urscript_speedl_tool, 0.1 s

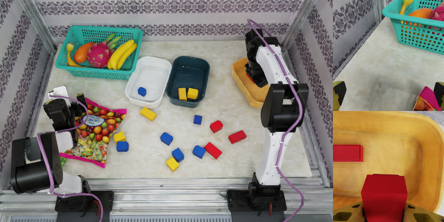R 363 833 615, 36 92 14, 43 -3 -90, 31. L -409 845 534, -32 36 88, 94 4 33, 93. Camera 953, -1 87 49, 100 1 0

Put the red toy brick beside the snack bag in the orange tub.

speedl(in_tool([0.062, 0.029, 0.229, -0.16, 0.04, 0.19]), a=5) # right
rq_move(255) # right
speedl(in_tool([0.000, 0.000, 0.000, 0.00, 0.00, 0.00]), a=5) # left
rq_move(0) # left
